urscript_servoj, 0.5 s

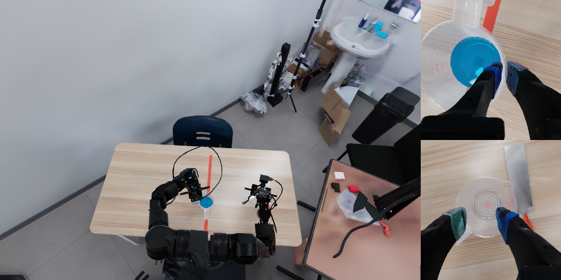R joints 11 34 3 92 30 -11 -72, 343 -285 152, 50 -9 -86, -19 -98 0, 29. L joints -62 -14 85 46 77 -40 -81, 268 49 100, -42 -24 -87, -27 95 -14, 5. Camera -118 -34 1354, 54 3 -84, 6 -100 1
servoj([0.1903, 0.5892, 0.0455, 1.6136, 0.5181, -0.1957, -1.2639]) # right
rq_move(172) # right
servoj([-1.0903, -0.2454, 1.4869, 0.8015, 1.3367, -0.7026, -1.4052]) # left
rq_move(241) # left

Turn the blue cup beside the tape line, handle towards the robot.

rq_move(170) # right
servoj([-1.0924, -0.0519, 1.5002, 0.7083, 1.3429, -0.7220, -1.3952]) # left
rq_move(255) # left
